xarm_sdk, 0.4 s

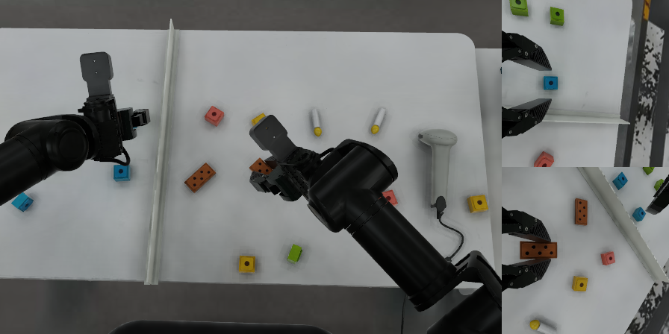R 469 -44 51, 35 36 -87, 72 -69 0, 31. L 573 249 73, 49 7 -87, 15 -99 0, 52. Camera 116 -23 1155, 31 1 -95, 2 -100 0
right.set_servo_cartesian([468.5, -44.1, 50.7, 179.8, -29.8, 46.3])
right.set_gripper_position(268)
left.set_servo_cartesian([573.2, 248.6, 72.6, 179.9, -29.8, 8.8])
left.set_gripper_position(452)

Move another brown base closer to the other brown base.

right.set_servo_cartesian([468.5, -44.0, 47.0, 179.8, -29.8, 45.9])
right.set_gripper_position(165)
left.set_servo_cartesian([574.6, 250.9, 68.5, 180.0, -29.8, 8.9])
left.set_gripper_position(446)
